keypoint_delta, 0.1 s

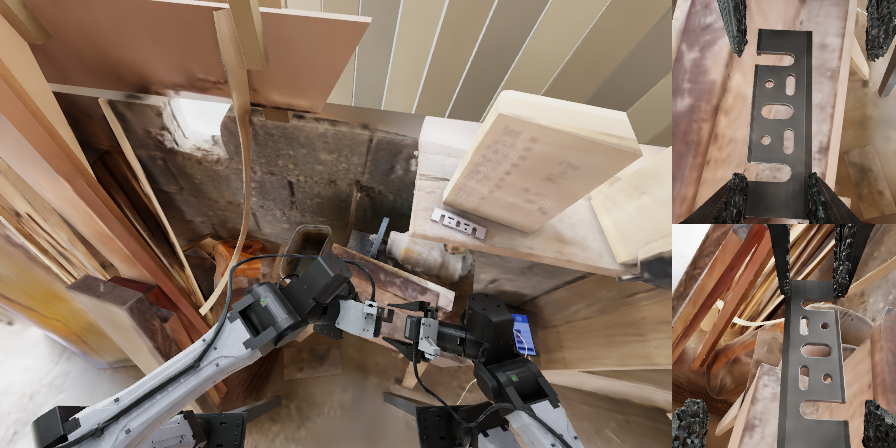R 125 598 100, -87 39 30, 18 -32 93, 68. L 48 578 125, 60 79 14, -19 31 -93, 29. Camera 785, 1 87 50, 100 -1 0

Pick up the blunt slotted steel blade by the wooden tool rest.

R499498504501505510510497515 L500500500505491527495509473
